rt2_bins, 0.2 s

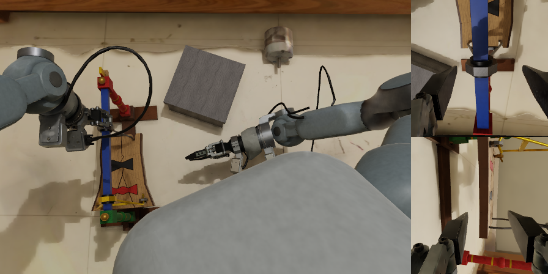R 263 -17 160, 17 96 -20, 1 21 98, 44. L 395 171 339, -3 -6 -100, 35 94 -7, 68. Camera 93 13 1203, 20 -9 -98, -41 -91 0

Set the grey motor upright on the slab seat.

0 128 114 132 121 128 124 142 127 137 130 119 132 128 75
